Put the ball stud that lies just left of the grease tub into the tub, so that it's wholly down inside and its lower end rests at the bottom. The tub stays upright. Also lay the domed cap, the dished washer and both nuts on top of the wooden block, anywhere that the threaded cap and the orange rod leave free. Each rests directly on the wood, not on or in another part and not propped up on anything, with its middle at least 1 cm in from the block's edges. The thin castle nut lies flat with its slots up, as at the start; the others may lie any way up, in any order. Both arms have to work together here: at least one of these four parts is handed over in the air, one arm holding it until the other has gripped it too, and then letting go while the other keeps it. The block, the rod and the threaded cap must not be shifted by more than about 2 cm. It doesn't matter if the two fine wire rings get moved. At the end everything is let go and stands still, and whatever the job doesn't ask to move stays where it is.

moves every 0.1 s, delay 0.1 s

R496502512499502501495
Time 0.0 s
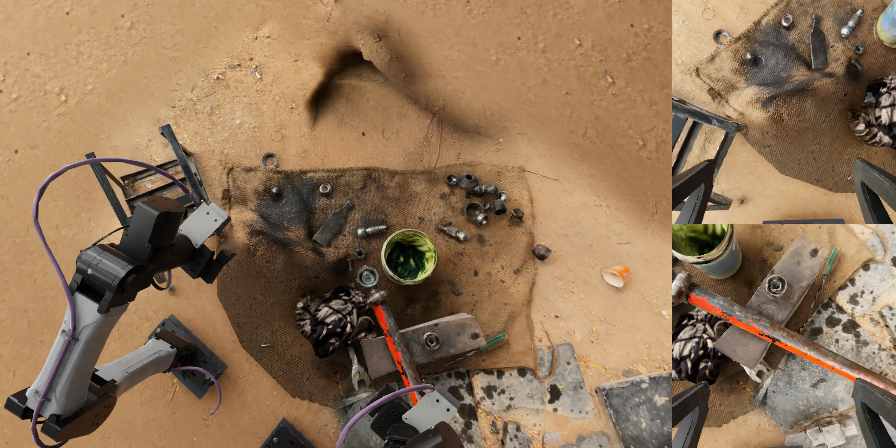C575 R534694219529590534578499438090 L436691292529587541577504437090

R491504524498503502495
R487506535497505502492
R488504538497508500492
R491501537499511498492
R492500536500512496492
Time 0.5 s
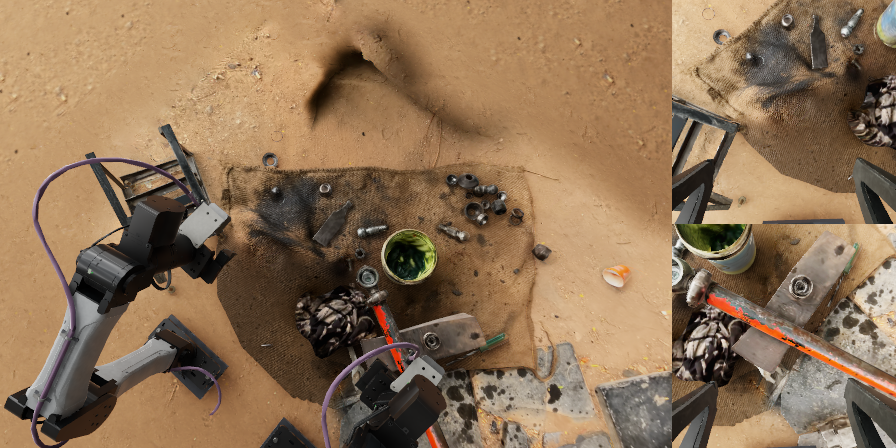C575 R528698230525592530579498439078 L436691292529587541577504437090

R493500536501513495492
R493500537501513494492
R493500538502513493492
R494500538503512492492
R493500538505512491492
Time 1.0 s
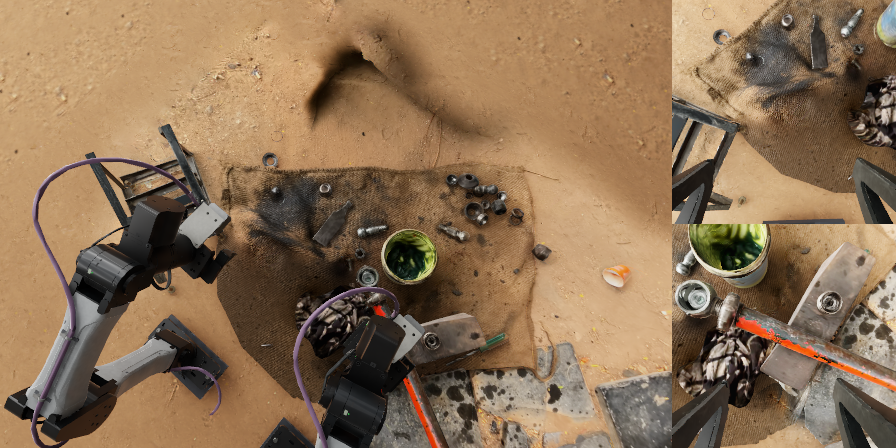C575 R522701248532591526574493433062 L436691292529587541577504437090

R494499538506512491492
R494498539508512491492
R494497540509511490492
R493498541510511490492
R493498541510511490495
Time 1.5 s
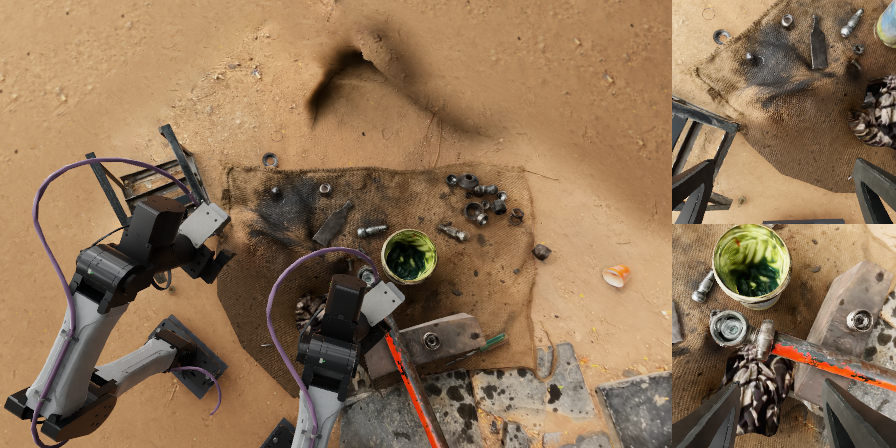C575 R517704262541587527568491427049 L436691292529587541577504437090

R493498542512511490500
R493498542513511490500
R493498542514511491500
R494498543514511491500
R495501542514511491500
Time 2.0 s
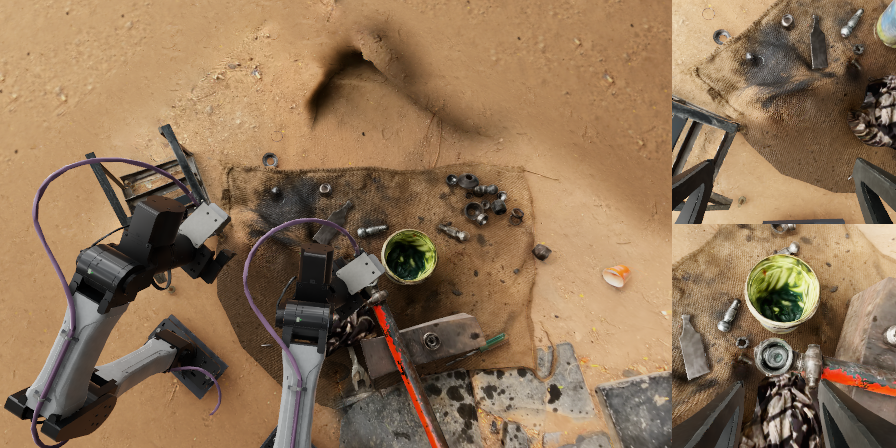C575 R512708279550580532561494421046 L436691292529587541577504437090

R495504541514511491500
R495509539513511492500
R496511539513510492500
R498514537512510493500
R499517535511510493500
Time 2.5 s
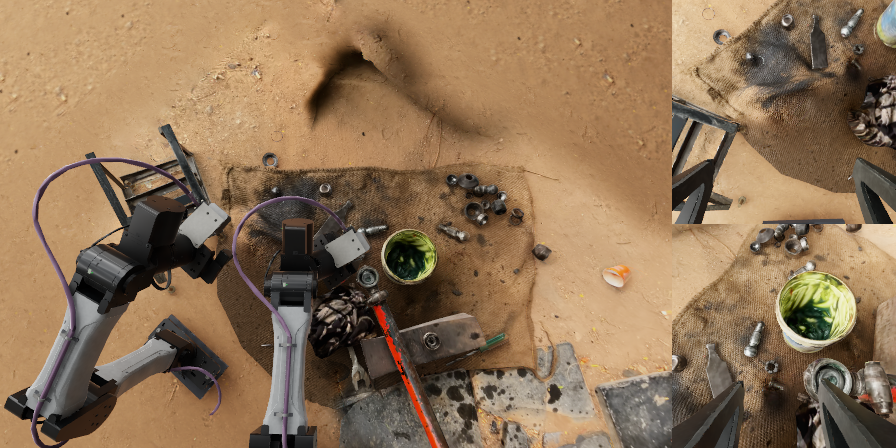C575 R508716296560571537553500415046 L436691292529587541577504437090

R501520532510510493500
R502523529508510494500
R503527525506509494500
R504528523505509494500
R505530518504509494500
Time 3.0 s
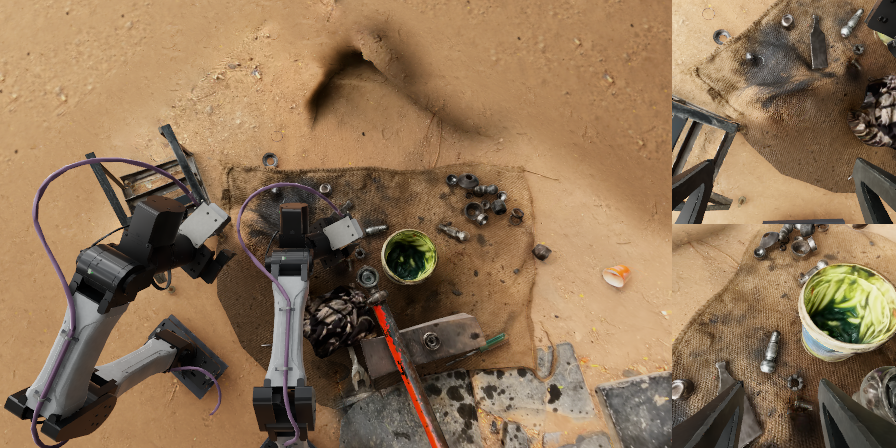C575 R508730307566567535545502411046 L436691292529587541577504437090

R506532516503509494500
R507533512502509494500
R508534511501508494500
R509535510501508493500
R510534509502508493500
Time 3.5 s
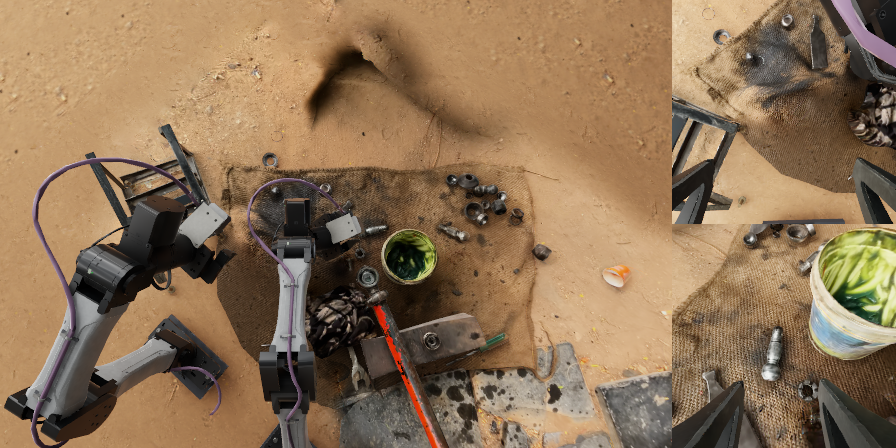C575 R510744312570565530539501408046 L436691292529587541577504437090

R509521506502507494500
R509518505502506495500
R509514506502505495500
R509516505501504495500
R507515502500504496500
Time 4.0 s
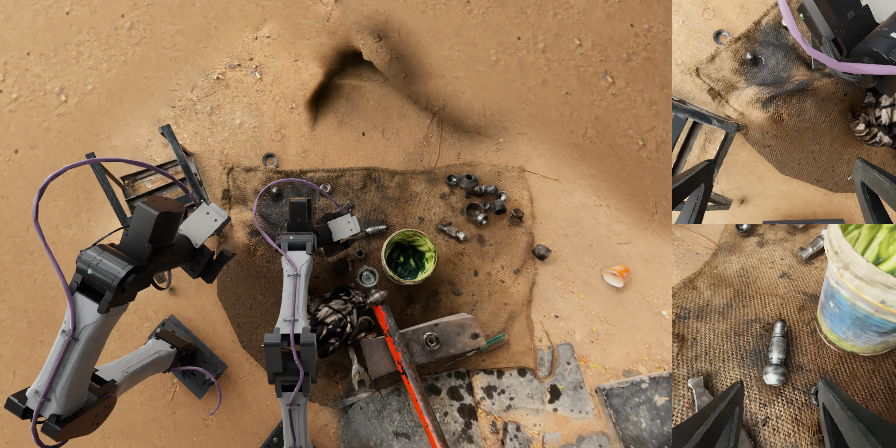C575 R511755316573563527535500406046 L436691292529587541577504437090

R508514500499503496500
R508510501500503496500
R509509502500503496500
R509509501499503496500
R509510500499503497500
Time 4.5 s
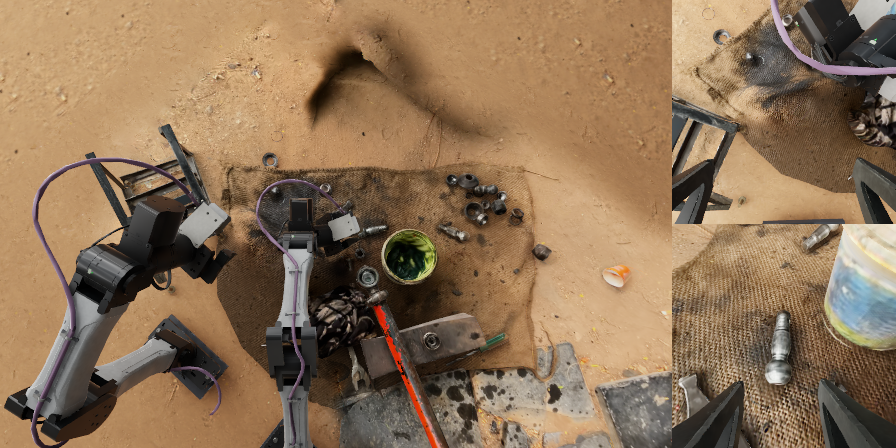C575 R512761317573563527534500406046 L436691292529587541577504437090

R509509499499503497500
R509508499499503497500
R509507499499503497500
R508505498499502497500
R507503497499502497500
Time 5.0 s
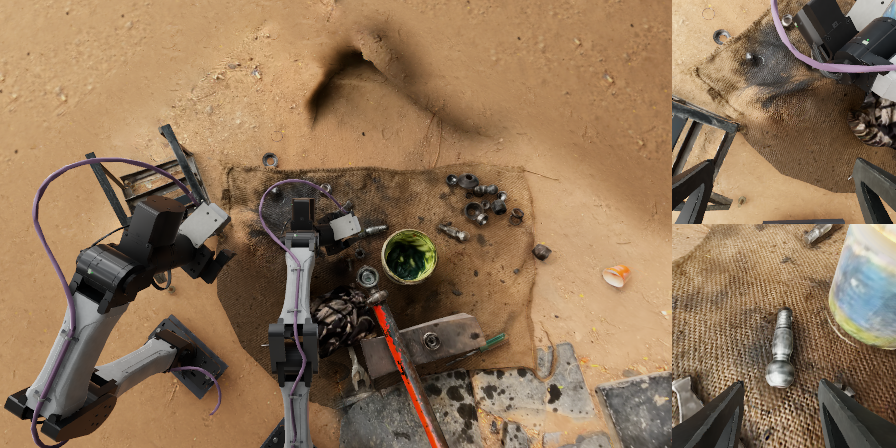C575 R512764318573563526534500406046 L436691292529587541577504437090

R507503497499502497500
R506503496498502497500
R506503495498502497500
R506503495498502497500
R505503496498502497500
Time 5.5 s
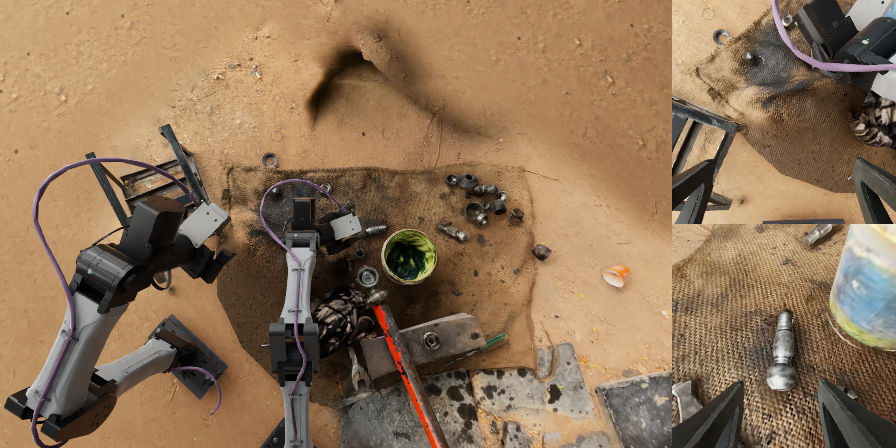C575 R513764318574562526533500406046 L436691292529587541577504437090

R503503497498501498500
R501502498
R500498500
R500496501
R499496501
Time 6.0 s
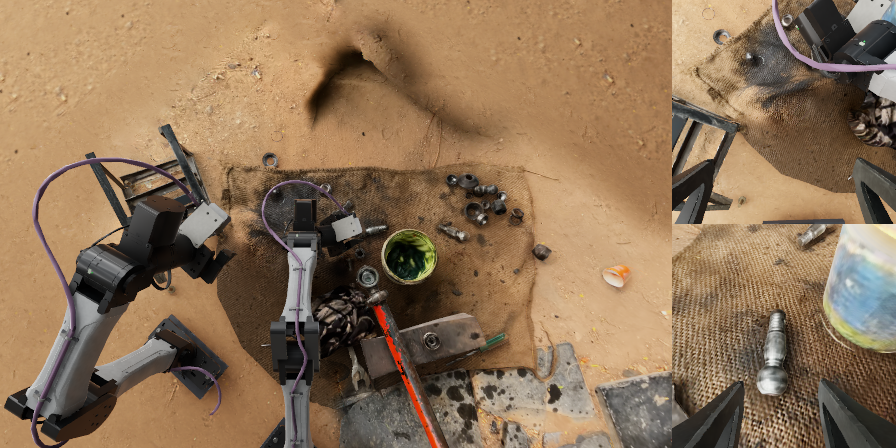C575 R514766317576561524532498405046 L436691292529587541577504437090

R499496501
R499497501
R499497501
R499497501
R499498501
R499498501
R503508504
R507517505
R509522505
R510528504
R509528504
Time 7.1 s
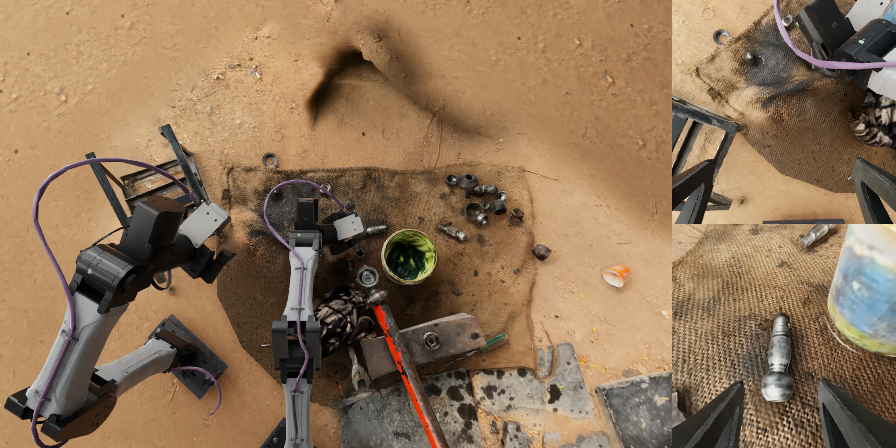C575 R516767318576560524531499405046 L436691292529587541577504437090

R506523505
R504519506
R503515505
R504515505
R504517504
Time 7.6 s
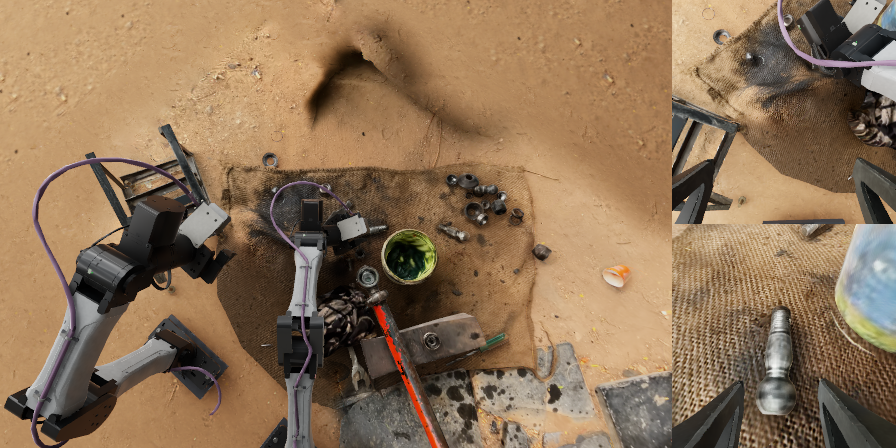C575 R518773319576560524531498405046 L436691292529587541577504437090

R504518504
R504518503
R502515502
R501512501
R500510502
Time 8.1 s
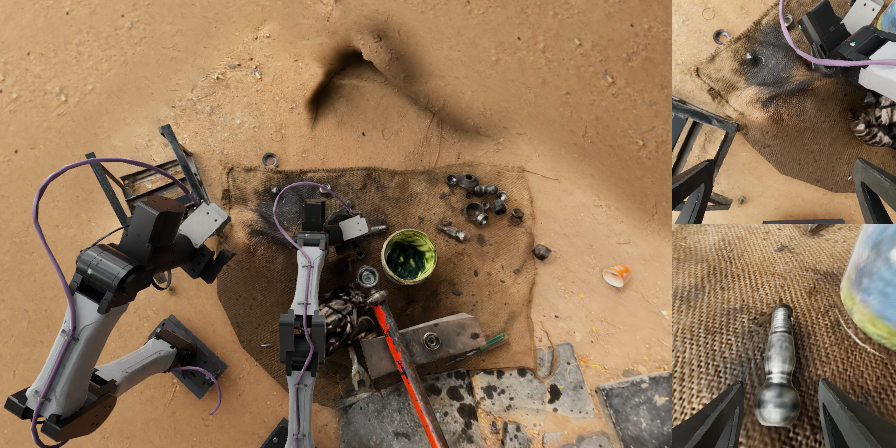C575 R519775320577560524531498405046 L436691292529587541577504437090

R500510501
R500510501499499501495
R500510501499499501495
R500510501499499501492
R500508500499499501492
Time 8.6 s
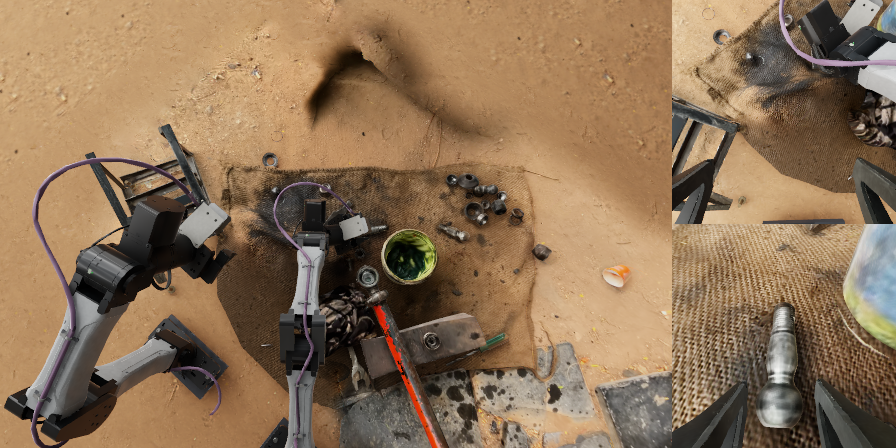C575 R520777320577560524531497405039 L436691292529587541577504437090

R500504501500499501492
R500501501501500501492
R499500500500500501492
R499500499500500501492
R500500499500500501495
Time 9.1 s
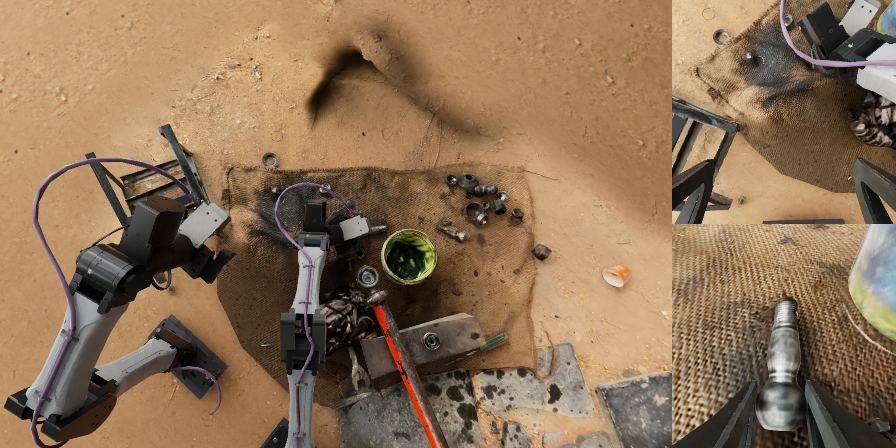C575 R520778320576560524532498405029 L436691292529587541577504437090

R500501499500500501495
R499501499500500501506
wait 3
R500494499
R500488499
R500476499
R499465499499499501500
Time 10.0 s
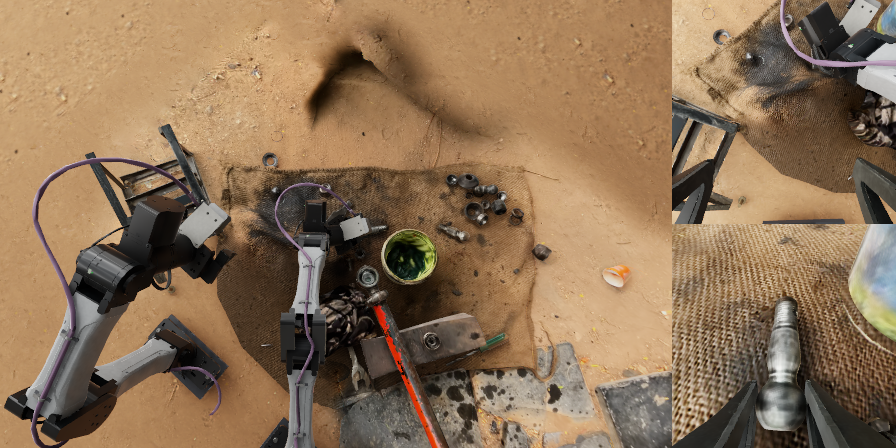C575 R520778320576560525532498405029 L436691292529587541577504437090

R499451500498496504500 L501507508500498500500
R499437501498494506500 L502515516499495500500
R501439504500495504500 L502514515499496500500
R503429507504495503500 L502519522499494500500
R503424508505494503500 L502522528500492500500
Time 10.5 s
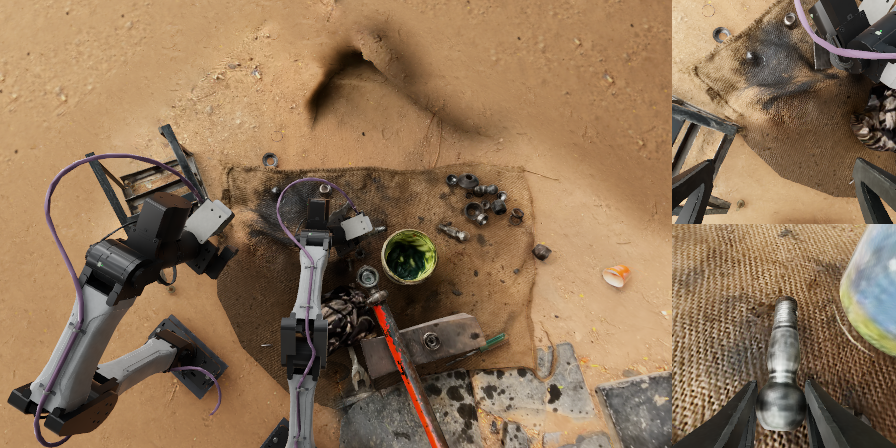C575 R518771318567570523538494408029 L437694295527587540579504439090

R503432509505495502500 L501519524500493500500
R503426509507494502500 L502521527500492500500
R503422509508493502500 L502521530500491500500
R502430508508494500500 L501516524500492500500
R503437509509496498500 L501511516500494500500
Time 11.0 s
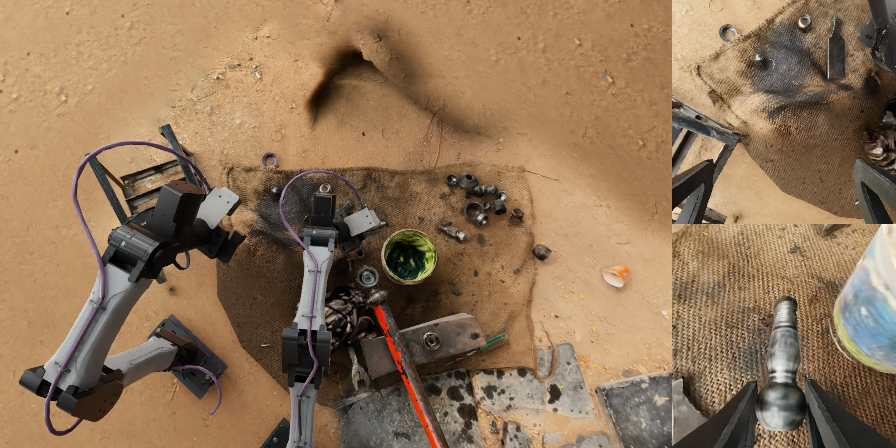C575 R518758318558577527545498411029 L438703304523588541584503445090

R503436508509496499500 L501513518501494500495
R502432507509494501500 L501520525500492500495
R504434506510495500500 L501520522499493500492
R505422509513495500500 L500524527499491501492
R505428510513496498500 L500515518500493500492
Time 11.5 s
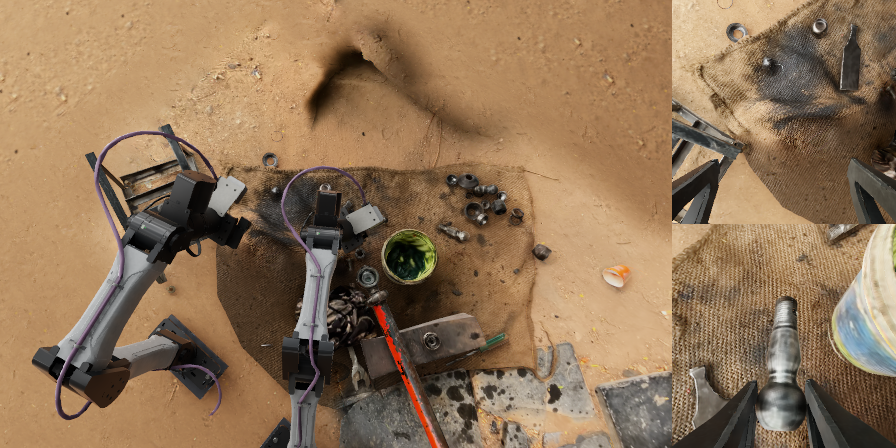C575 R517752318552580530550501413029 L439708310521589542587503450081

R504428508513495499500 L500518523500492500492
R505429506512494499500 L500524528499491500493
R506424505513494500500 L500530534499489501500
R509421502513494500500 L501533536499489501500
R508430503512495498500 L500522526500491500500
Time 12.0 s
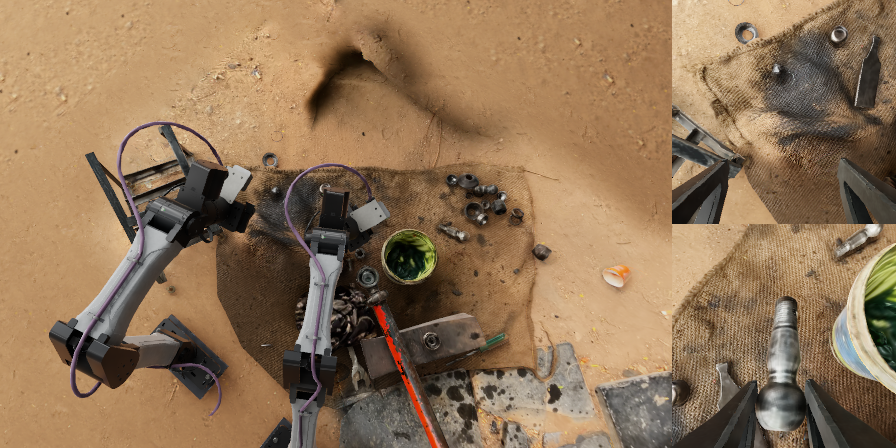C575 R518741318545581537555507417029 L441717319516589542591503458070

R508430502512495498500 L500520527501491500500
R510431499511494499500 L500520529501490500500
R513430495510493500500 L501527535500489500500
R519430490510493501500 L501529539500488500500
R522431486509492501500 L502525541501488500500
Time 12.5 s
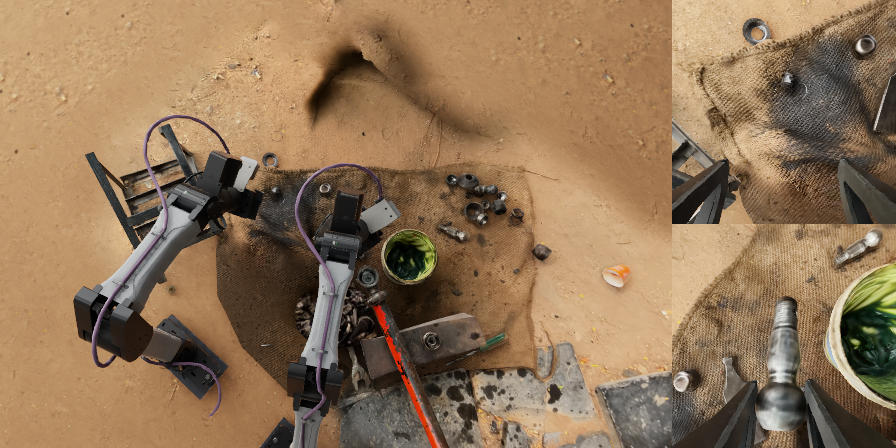C575 R521733315538584539559511420029 L442729329511591540595503468070

R522438484507492501500 L502521542502488500500
R520447483505491501500 L502521541503488500500
R517454483504490501500 L501523540502488500500
R517457483504490502500 L500526539501487500500
R517458483505490502500 L500526539501487500500
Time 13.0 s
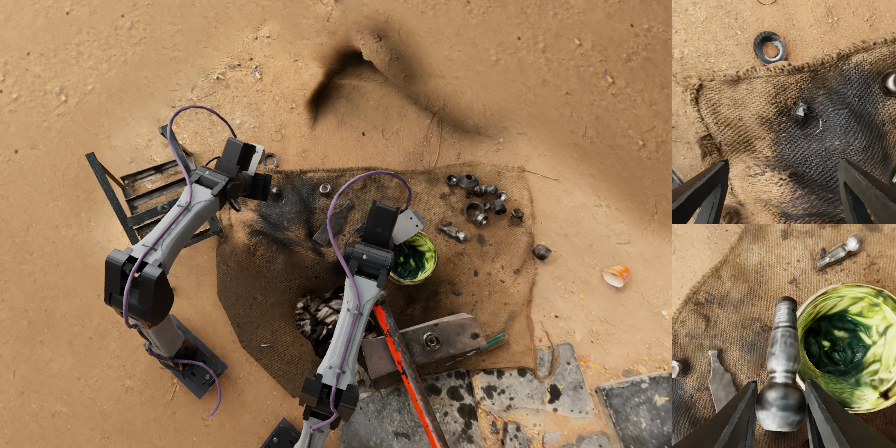C575 R531727305526589537564513424029 L445741344505591541598503481070

R518459483505490502500 L500527538501487501500
R516465485505490502500 L499527537500488501500
R514470487504490502500 L499527537500488501500
R507469495506491500500 L497519525500490501500
R504474499506492499500 L495518521499491501500
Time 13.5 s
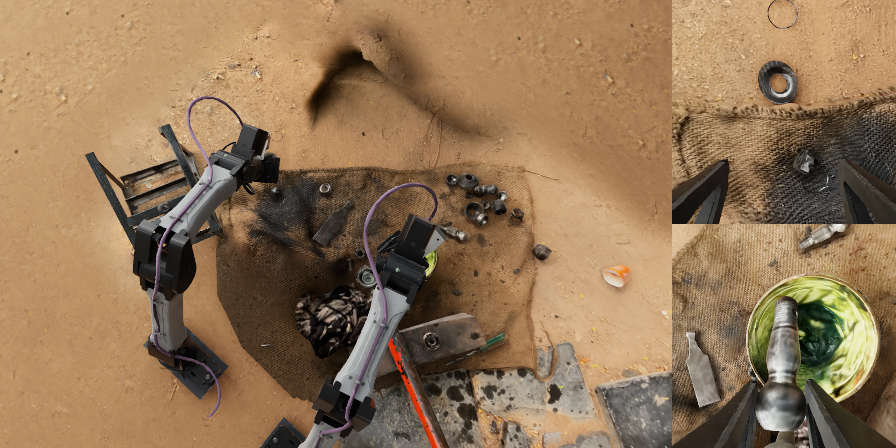C575 R539728296515593534567516428029 L447751356500591541600503492070

R502480502505493499500 L496517518499491502500
R503484502504494499500 L497517521499492502500
R504485502504495499500 L494518513497493502500
R505486504504497498500 L493518508496495502500
R505487506504497497500 L492515506497496502500
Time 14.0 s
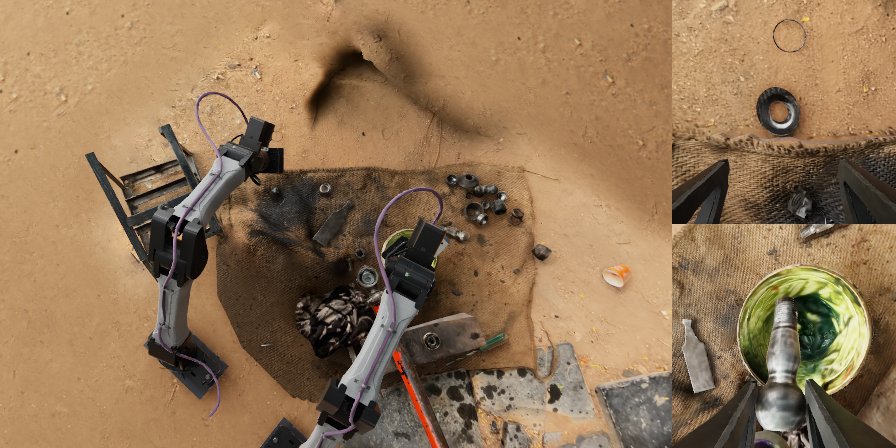C575 R539729294509594533570517431029 L448756364498591542600503499070

R504489508504497497500 L493513507498497502500
R503490508504498497500 L494513506498497502500
R504490508504498497500 L495513507498497502500
R504490507504498497500 L495513506497497502500
R505491507504498497500 L494514506497498503500
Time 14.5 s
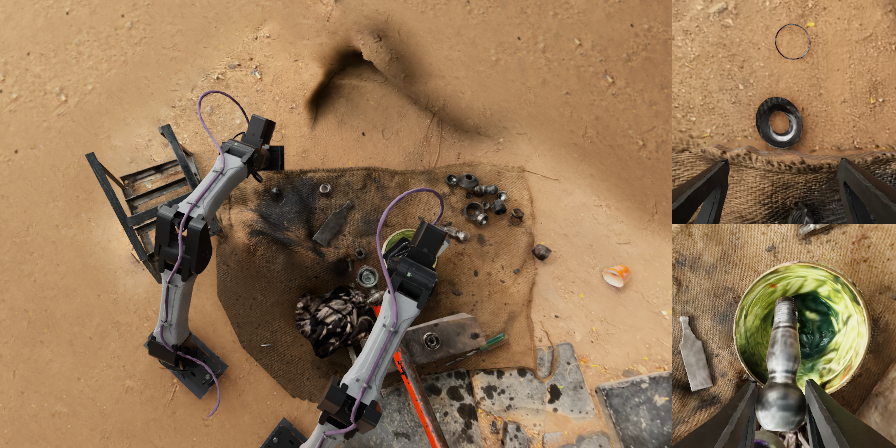C575 R539730293508594532571517431029 L448759367497591542600502501070

R505492507503499497500 L493513504497498503500
R505492507503499497500 L492511501497498503500
R504491507503499497500 L492509498497498503500
R504488507504499497500 L493508498498498502500
R504484508505499496500 L493507499498498502500
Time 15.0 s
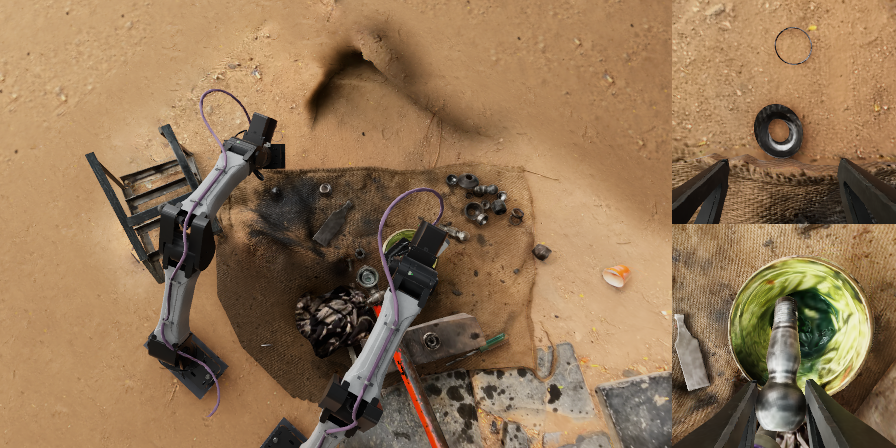C575 R539732293507595530571517431029 L448760369497591541600503502070

R505484508506499496500 L494507499498498502500
R504486507505499496500 L494507499498498502500
R503489506504499497500 L496506499
R502490505503499498500 L498503499
R502491504503499498500
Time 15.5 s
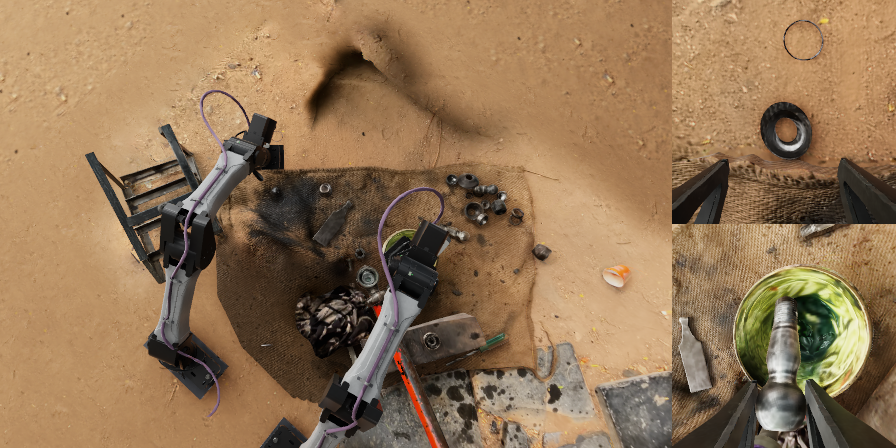C575 R540730294509594533571517432029 L447763368494592540600505503070

R501495502 L501498501
L501498501
R499501499
R499501499
R499501499
R499501499
R499501499
hold
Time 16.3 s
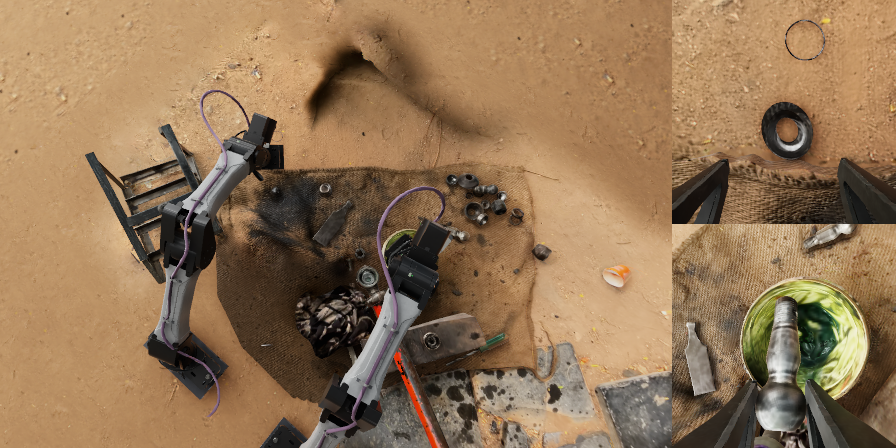C575 R541728295510593535572518433029 L447762369494592540600505504070

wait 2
R499511502499507504500 L501505501499502500495
R498523504499513508500 L501511504498503500495
R498534507498518512500 L501517505497505500495
R498545509497521515500 L500523504496506500500
R498552511497523516500 L499525502495507500500
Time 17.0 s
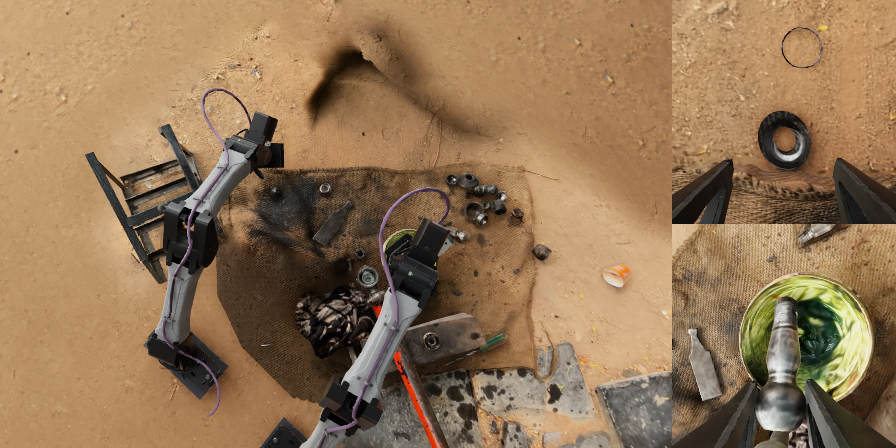C575 R541733296508594534562522425029 L447765371494592539600505502063

R497549510498524516500 L500522502495507500500
R497531508500518511500 L502514501497506499500
R498524509501517510500 L503510500497505499500
R498525509501516510500 L503509500497504499500
R498530508499515510500 L502510501498504499500
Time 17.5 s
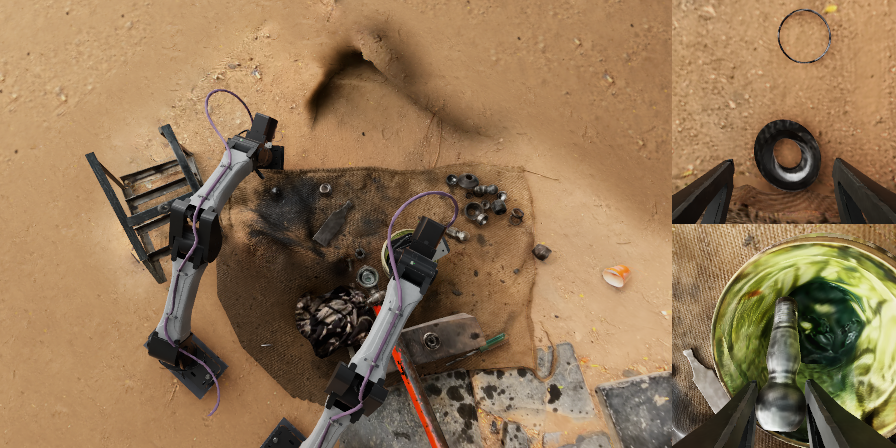C575 R540743299502595531542527414029 L447770372495593537600506498063

R498530507499513509500 L501512499497503499500
R499524506499512508500 L500512497497503499500
R499518505500510507500 L500511498498502499500
R499516505500509506500 L501509499498502499500
R499514503499507505500 L501508499
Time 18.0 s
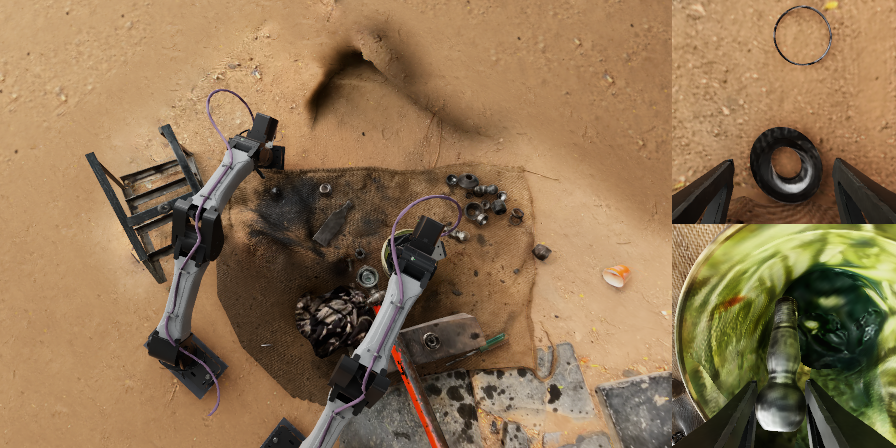C575 R540750301498595531528530409029 L447772373496593536600506496063

R500516503499507505500 L501509500
R500517502499507505500 L501508499
R499518501498507505500 L502508500
R499516501499505504500 L501506499
R499516500498504504500 L501505499
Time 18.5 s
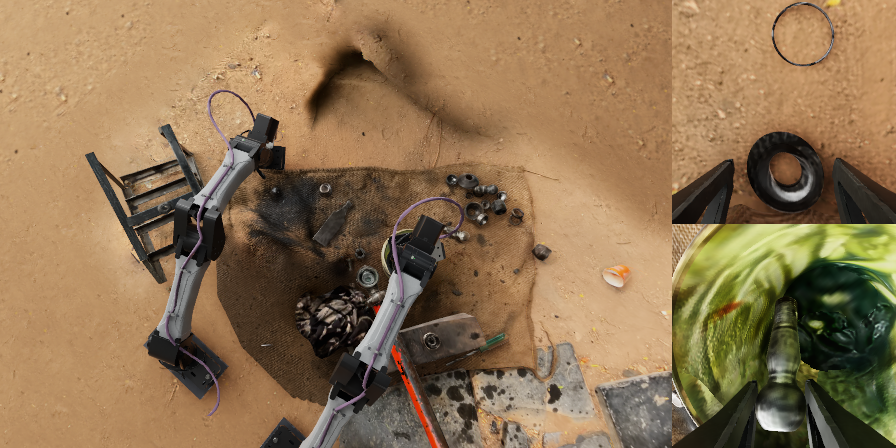C575 R540752302497595532521531408029 L447774373496593536600506496063

R499514499498503503500 L501504498
R499513499498502503500 L501504498
R499513499498502503514 L501504498499502499495
R500512499498502502509 L501504498499502499495
R500512498498502502500 L500504499499501499492
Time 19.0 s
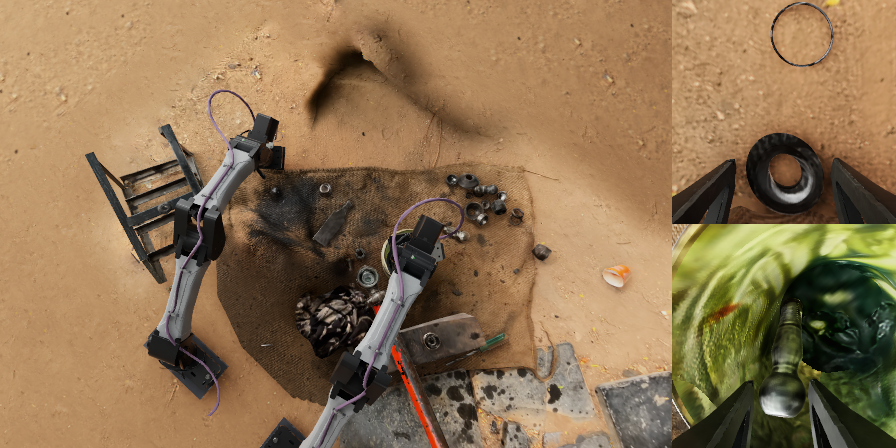C575 R540753303497594533519533408040 L447774373496593536600506495059

R499512496497501502500 L500504499499501500492
R499512495497501502500 L500504499499500500492
R499509495497500502500 L500503499500500500492
R499505496 L500502499500500500492
R499502496 L500502499500500500492
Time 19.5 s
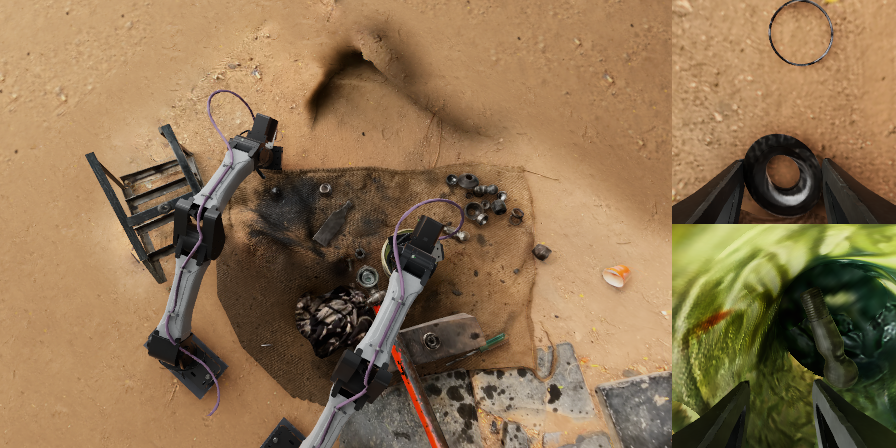C575 R540756303496595532518532407039 L447775373497593536600505495049

R499499498 L500502498499500500495
R499498498 L500502499499500500495
R499498499 L500502499500500500506
hold
L500502499
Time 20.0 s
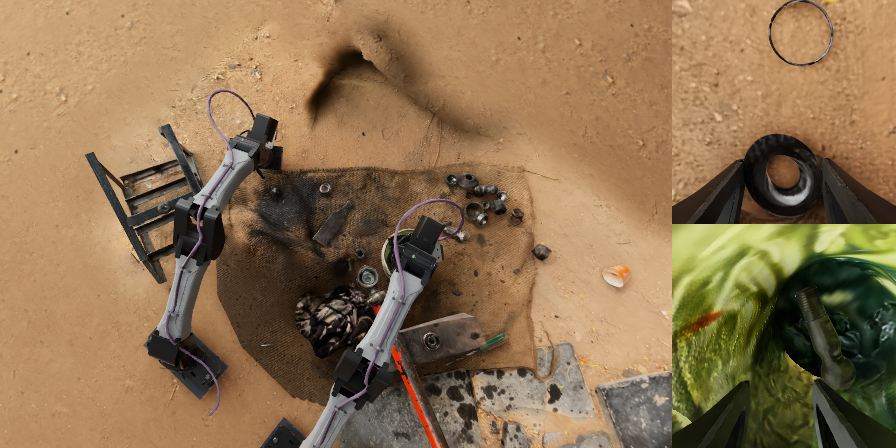C575 R540756303495595531517531407039 L447775373497593536600505495048

L500502498
L500502498
L500502498
L500501498
L500502498
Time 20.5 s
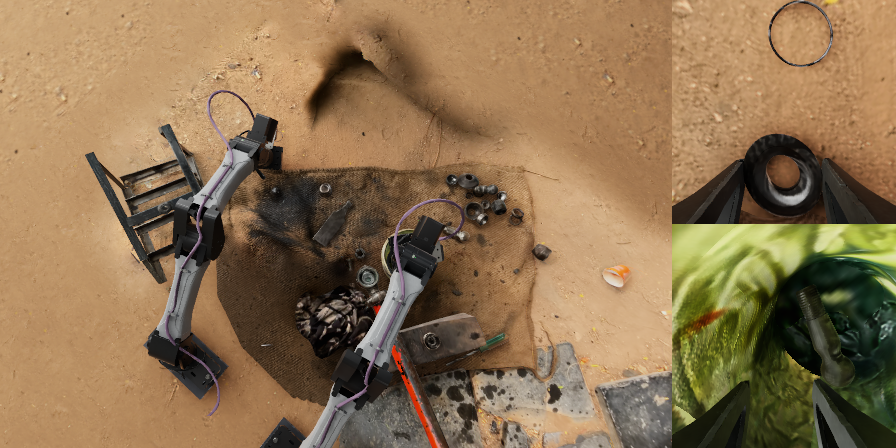C575 R540755303495595531517531407039 L447775374497593536600505495048

L500501498
L500501498
L500502498
L500502498
L500502498
L500501498
R500496500 L500492499
R499492499501500499500 L500482499
R499486499 L500467500501500495500
R498481497502500498500 L501452502503499490500
R499478499503500498500 L501453503504499490500
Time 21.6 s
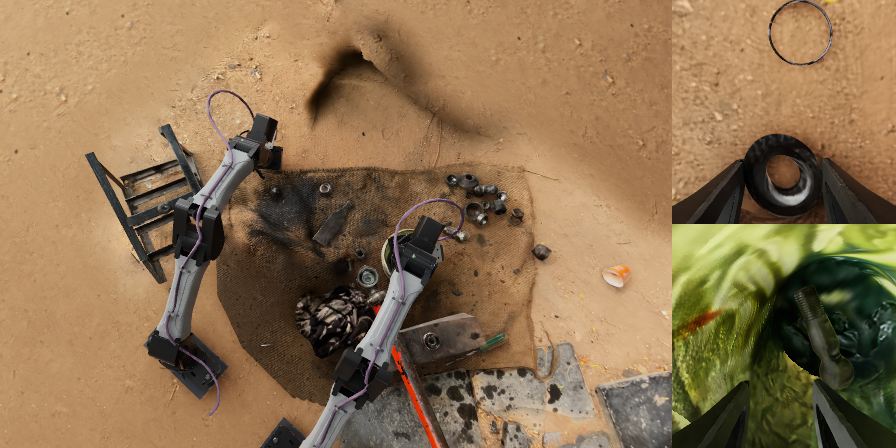C575 R540756302495595530518531406039 L447774373498593536600504494048

R499470499504500498500 L504442502507499487500
R499461500505500497500 L507434500508499483500
R499450499507500496500 L513428494509500480500
R499439500509500495500 L518424489509500477500
R499434499511500494500 L525427488511501476500
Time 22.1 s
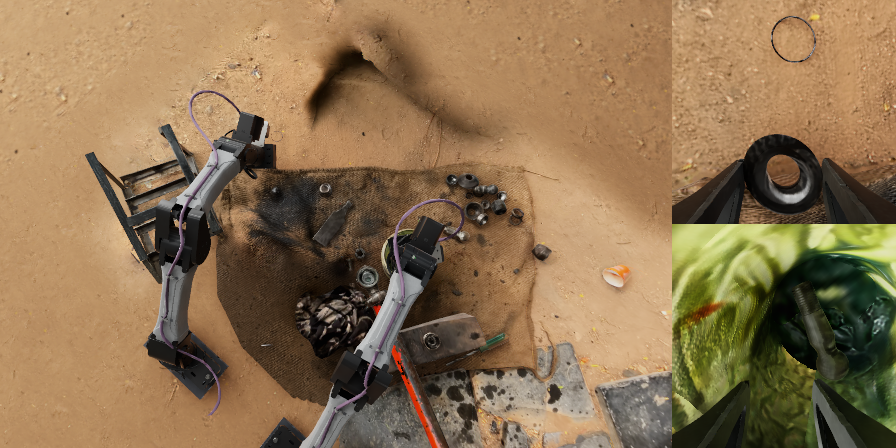C575 R539752302495595531518531407039 L446765369512592537599489496049

R498437498510500494500 L530431492514501474500
R497447497510500495500 L533438490514501474500
R498454498511500494500 L536441489514502474500
R497461498510501499539 L537442488514503473500
R498461501512502503539 L540440488515504473500
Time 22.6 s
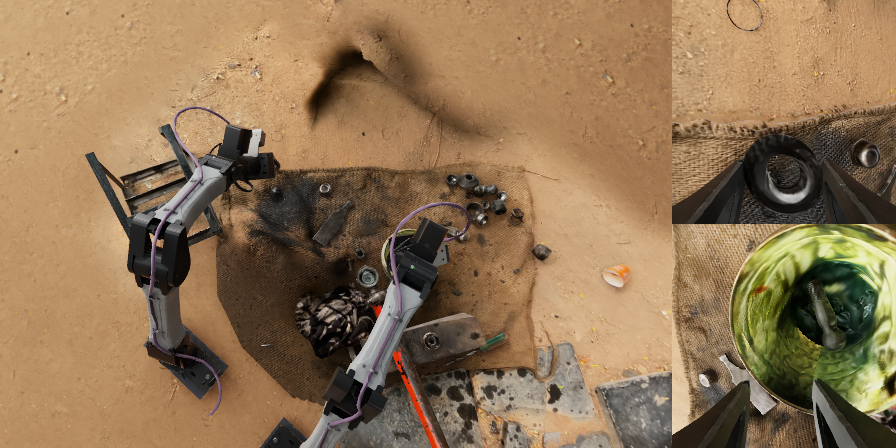C575 R538737300499592538519537409048 L452755358534585540593465496049

R499461503513503508520 L541439487514505473500
R498462501512504512500 L541438487514506473500
R496459499512504514500 L541437486513507473500
R492459498511504515500 L539438484512507473500
R488467496509503517500 L539438482512508473500
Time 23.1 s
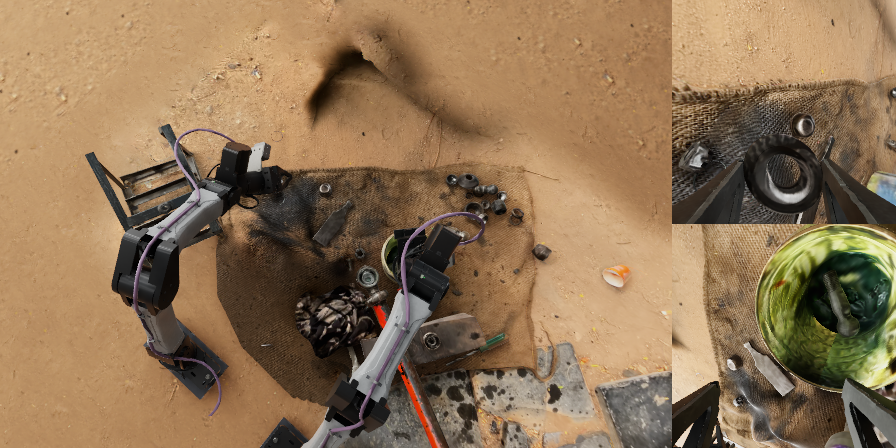C575 R539729300490587548512549413077 L462748346556572541581442491049

R486469495508503518500 L538439481511509474500
R487469495507503519500 L538438480511510474500
R487470495507503519500 L538438479511511474500
R487474494506503519500 L537438477510512475500
R485484493504502521500 L537438476510513475500
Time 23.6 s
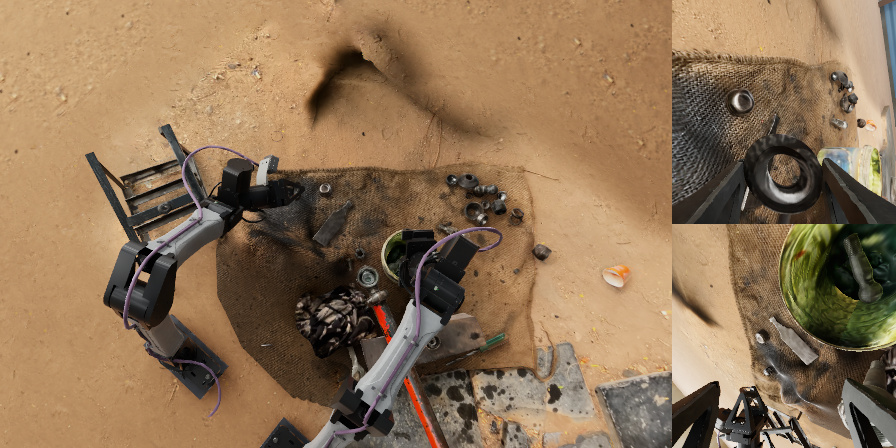C575 R537719299476579556499558418077 L473742335575555536563424484049

R484484493504502521500 L536438475509513476500
R485482493504502521500 L535438473509514476500
R485481493504502521500 L534439472509515477500
R484481493504503521500 L533439471509515478500
R484480493504503521500 L532439470509516479500
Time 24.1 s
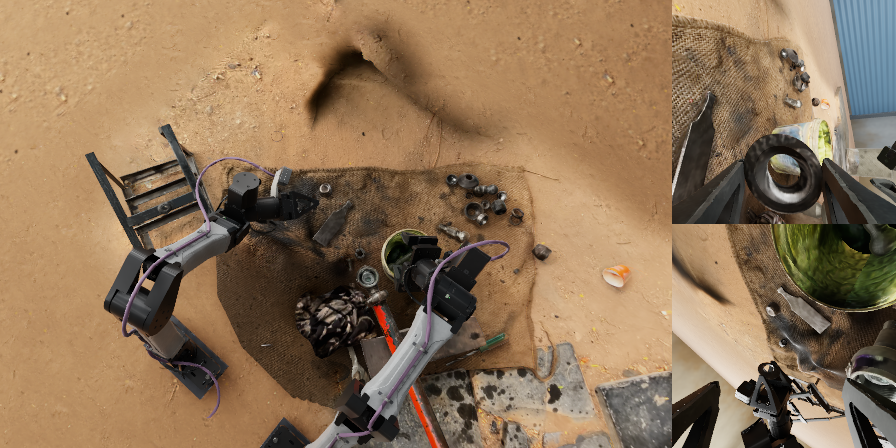C575 R534715296460570560483558420077 L484735324590537524542412478049

R484479492504502521500 L531440469508516479500
R485469492506502519500 L530440468508517479500
R484467491507503519500 L529443467508517480500
R483467490506503520500 L529446467508518482500
R482465491506503519500 L529451466507518483500
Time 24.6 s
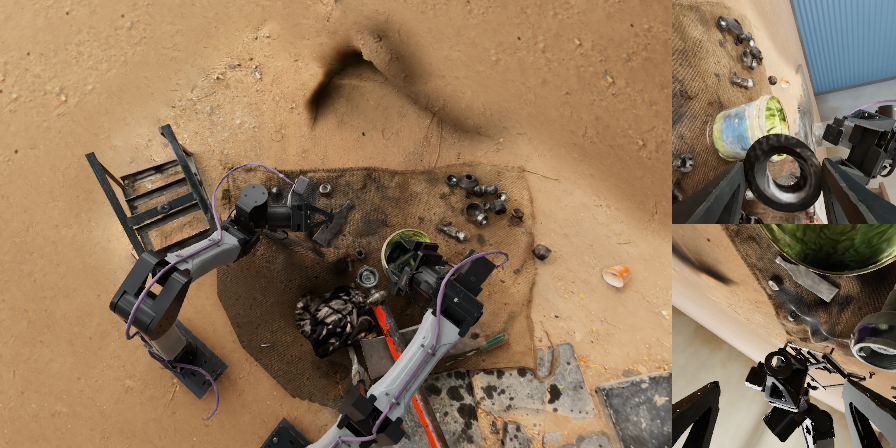C575 R531715294447558561466552421077 L495725312598519507520406472049

R485461493508503517500 L529455467506519485500
R485463492507503518500 L529458469506519485500
R488467494507502513500 L522461480506514488500
R489468494506502512500 L520461483507512488500
R489470494506502511500 L518462484507511489500
